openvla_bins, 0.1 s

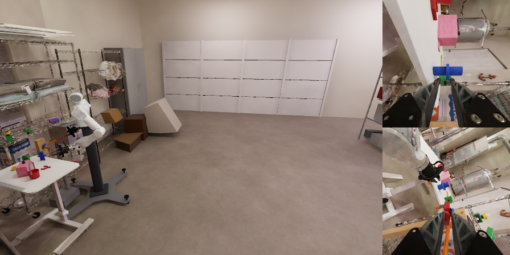R -1494 98 2358, -22 49 -84, -40 -84 -38, 13. L -1475 276 2109, -71 26 -66, -3 -94 -34, 25. Camera 1026, 0 -94 -35

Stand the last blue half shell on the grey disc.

128 128 128 128 128 128 0 128 127 128 128 128 128 71
